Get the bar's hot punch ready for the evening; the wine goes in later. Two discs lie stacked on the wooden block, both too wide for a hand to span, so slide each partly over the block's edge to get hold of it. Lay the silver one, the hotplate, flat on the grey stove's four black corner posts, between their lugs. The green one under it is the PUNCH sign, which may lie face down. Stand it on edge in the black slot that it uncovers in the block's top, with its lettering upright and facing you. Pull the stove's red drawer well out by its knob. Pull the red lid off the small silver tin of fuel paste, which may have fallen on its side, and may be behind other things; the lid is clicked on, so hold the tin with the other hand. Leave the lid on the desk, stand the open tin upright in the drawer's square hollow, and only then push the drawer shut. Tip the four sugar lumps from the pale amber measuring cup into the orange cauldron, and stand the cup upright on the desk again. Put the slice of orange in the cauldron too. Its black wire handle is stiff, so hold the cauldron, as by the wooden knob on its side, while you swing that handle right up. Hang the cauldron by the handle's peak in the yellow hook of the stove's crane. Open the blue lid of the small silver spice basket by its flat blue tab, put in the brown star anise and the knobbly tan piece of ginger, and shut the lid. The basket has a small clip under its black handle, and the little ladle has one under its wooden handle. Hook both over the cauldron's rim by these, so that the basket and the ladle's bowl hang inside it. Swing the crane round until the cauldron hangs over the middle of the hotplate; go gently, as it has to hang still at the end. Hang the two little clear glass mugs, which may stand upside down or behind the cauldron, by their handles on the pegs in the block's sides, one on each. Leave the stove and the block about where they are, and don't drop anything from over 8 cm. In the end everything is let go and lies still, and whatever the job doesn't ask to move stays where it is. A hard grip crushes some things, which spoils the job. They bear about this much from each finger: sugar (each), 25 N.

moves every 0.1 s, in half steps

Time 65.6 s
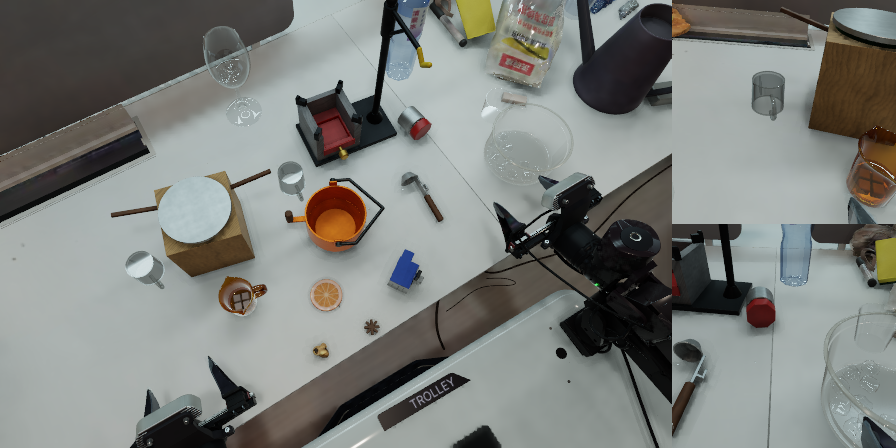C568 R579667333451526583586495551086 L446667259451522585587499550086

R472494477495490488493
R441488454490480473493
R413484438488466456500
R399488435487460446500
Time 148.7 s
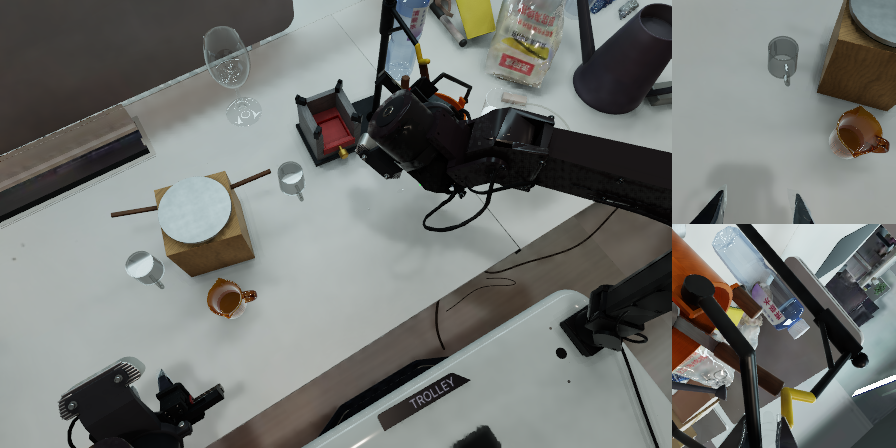C568 R533625354502544590427439531006 L444644256460564565585501552031

R505512487
R506516485
R507520483
R507528481
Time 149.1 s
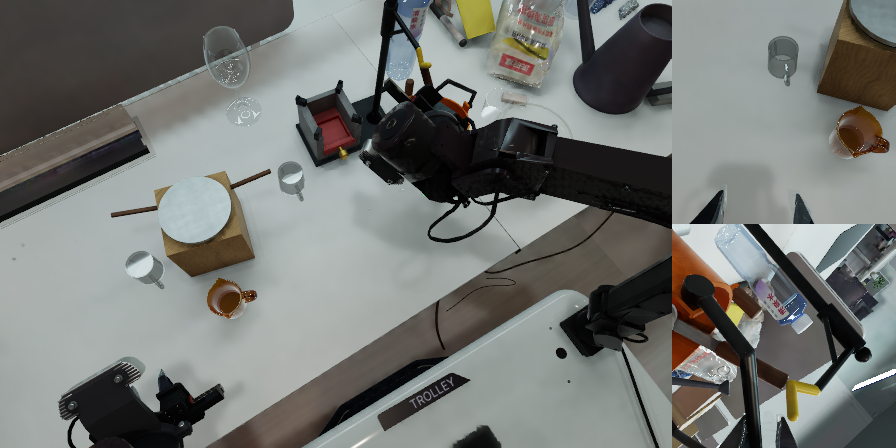C568 R535625352502541591428437530006 L444644256460564565585501552031

R505536480495496497495
R500536484491494495495
R497532489490494494495
R498528492490494494495
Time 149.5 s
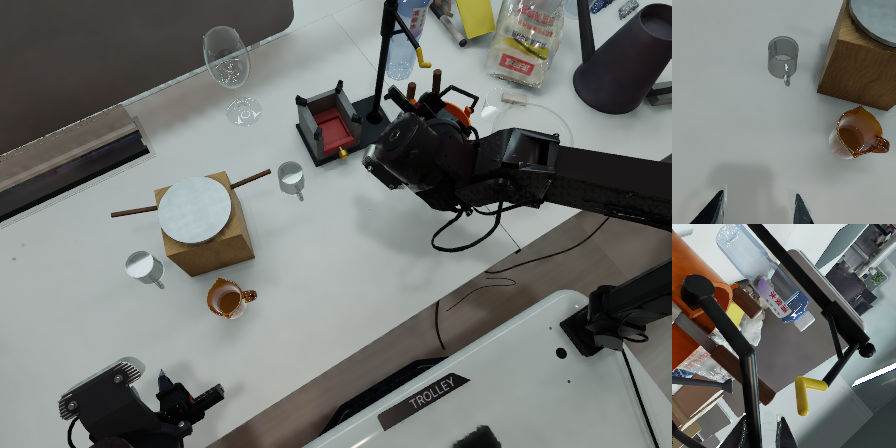C568 R536626350502540592429436530006 L444644256460564565585501552031

R498528492490494494495
R496528491491494492495
R496530491491494492495
R495526493490494494495
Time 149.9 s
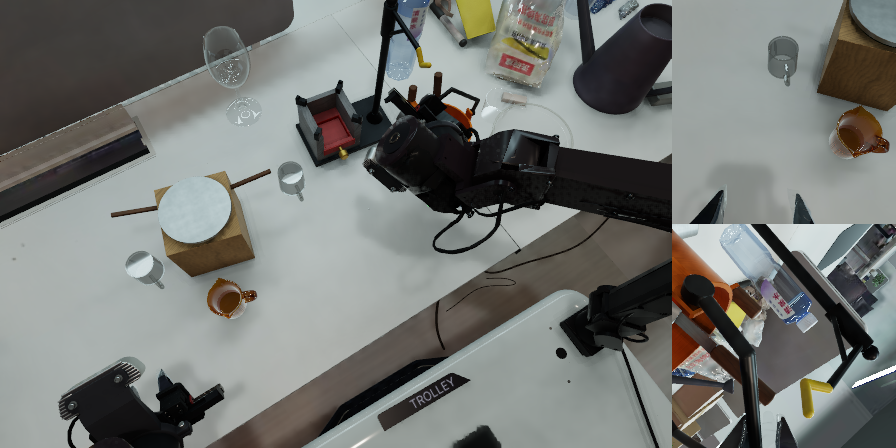C568 R536627350503541591428437530006 L444644256460564565585501552031

R494520494491496495495
R495512497
R497504501
hold
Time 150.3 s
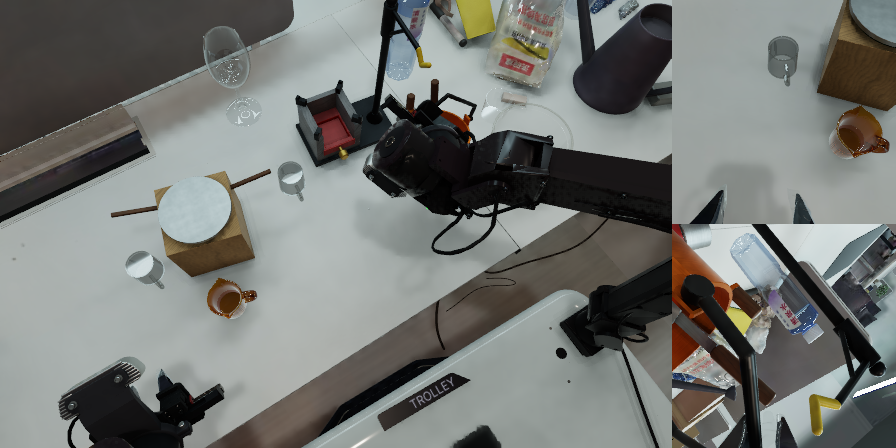C568 R536630349502544590426440531006 L444644256460564565585501552031

hold
hold
hold
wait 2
R493506489500484500495 L512504519496516500500
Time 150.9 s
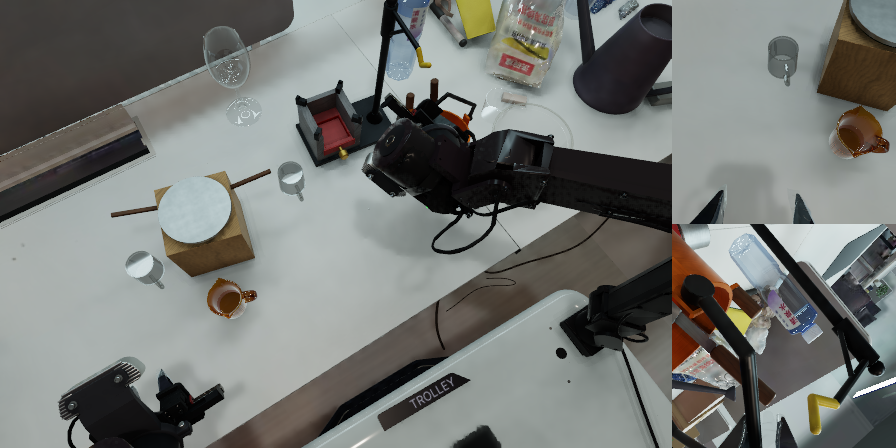C568 R536630349501544590426440530006 L444644257460565565586501551031

R485510478500470500495 L526508538489532498500
R476510465500456500495 L547512562486556496500
R468508463501450503495 L558514575484568495500
R465510461502448501495 L567516585487576495500
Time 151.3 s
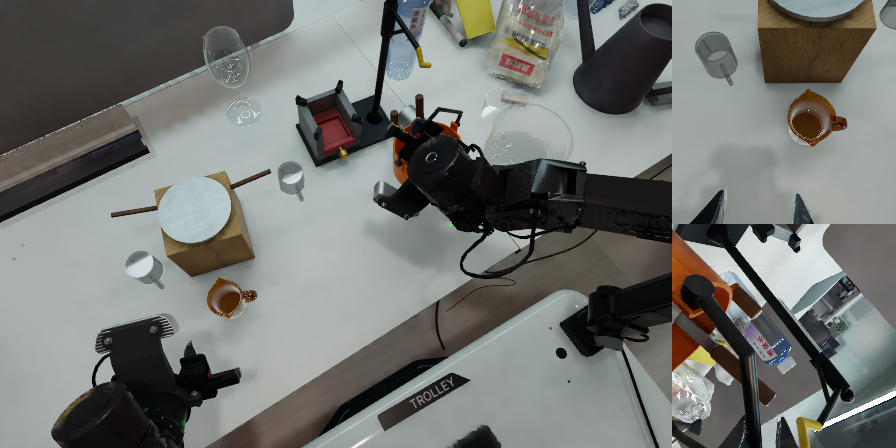C568 R532633343478545587421440511006 L452647269486573567598502519031

R463510460503446502495 L568516586491578495500
R463510460502446504495 L571512589497580494500
R461508459502444504495 L571510589501580491500
R461508456501444505495 L573510590507578488500
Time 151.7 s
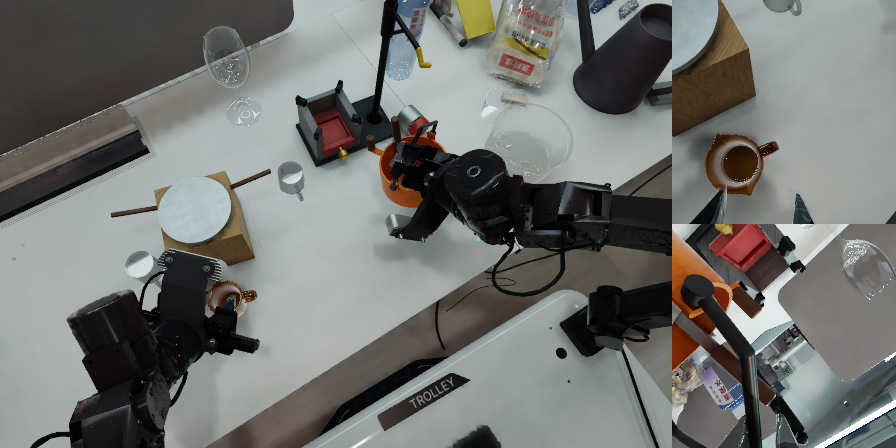C568 R528637336452545575421440486006 L464651286523575562595496470031

R462506455501444505495 L575510590511578485500
R460504454501444505495 L578510589515576481500
R461504452501444505495 L581508588517574478500
R461502452503444506495 L583508587519572474500
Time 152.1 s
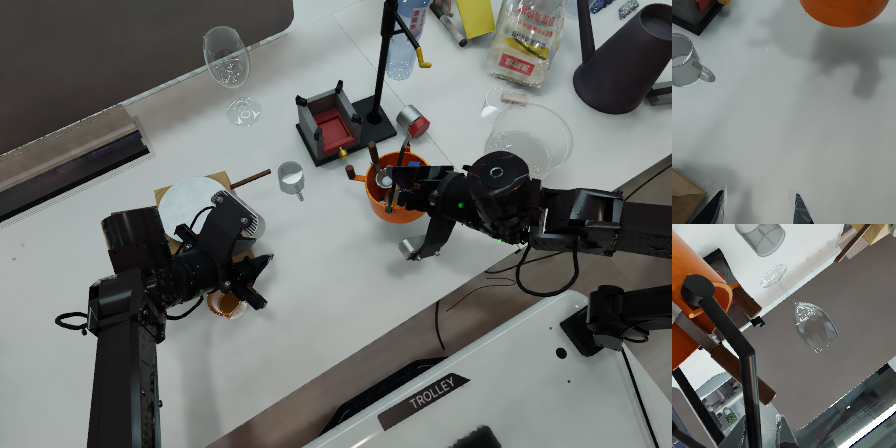C568 R523641329432547556429441462006 L477654305558566548570491429031

R464500451502444508495 L583508587521570471500
R468494459502452508495 L576506576522560469500
R473490463502460508495 L569504565523552467500
R479486476502474508495 L553496544519538472500
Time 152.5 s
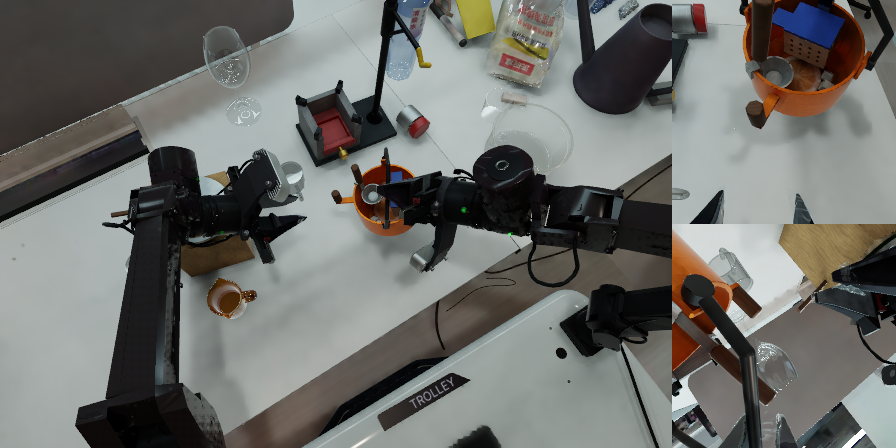C568 R519643324421547538439441447006 L489657322582549530538494408031

R484486484501484510495 L541496528513526477500
R488486489501490510495 L524490511506514485500
R488486489502492508495 L513490498502506489500
R488484489502492508495 L508490493500502493500
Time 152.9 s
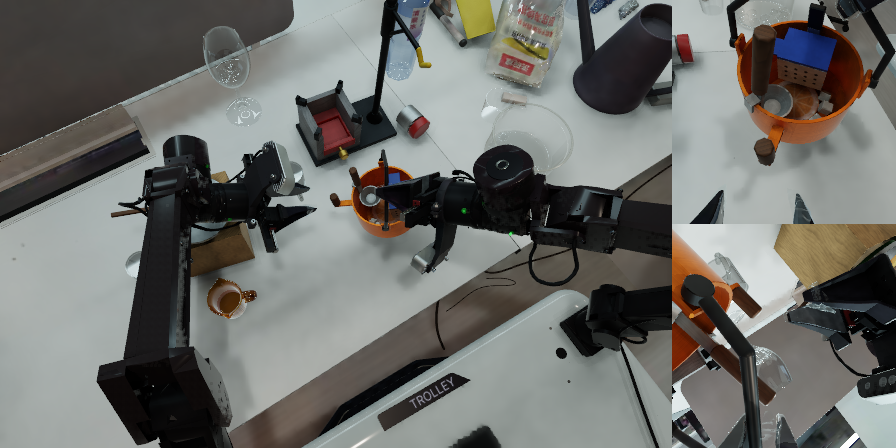C568 R519643323420547537440441446006 L492657325586543525530496405031

R487484490501492510495 L506490494499502495500
R491486492500494507495 L506492494499502495500
R496492495500496504495 L506492494499502495500
R499496497 L505496496
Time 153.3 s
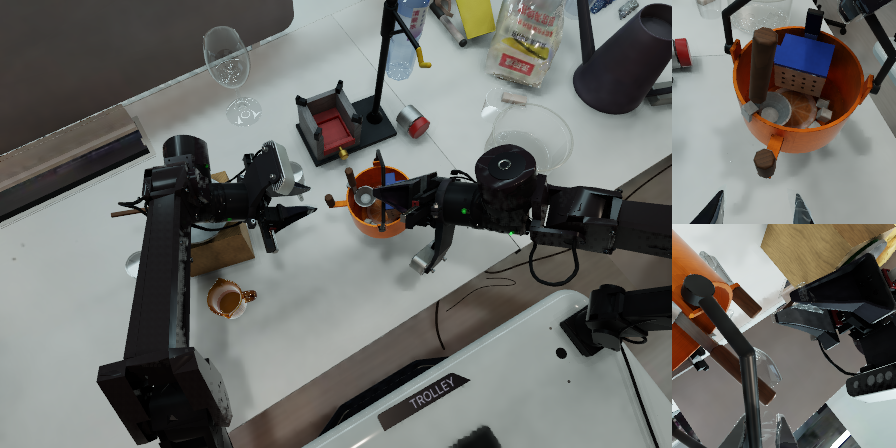C568 R517642322417544535444439444006 L493656325587542525529496405031

L504498498
hold
hold
hold
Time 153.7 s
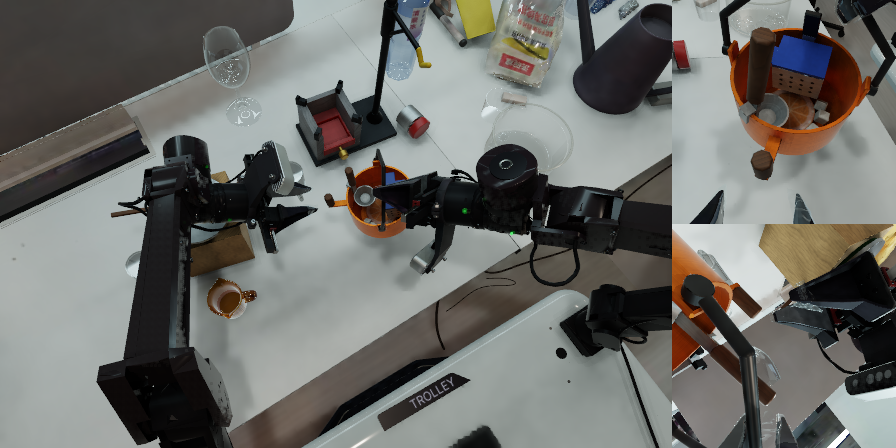C568 R517641322417544535444439444006 L493656324588541525529495404031

hold
L522512506
L542526511
L548524514
L538512515
